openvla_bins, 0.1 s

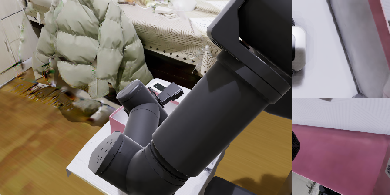R 203 3 987, -88 48 -3, -17 -36 -92, 0. L 78 139 941, 40 52 75, 53 54 -66, 58. Camera 721, 0 -77 -64

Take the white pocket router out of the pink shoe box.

128 128 128 128 128 128 0 127 123 124 128 127 128 87
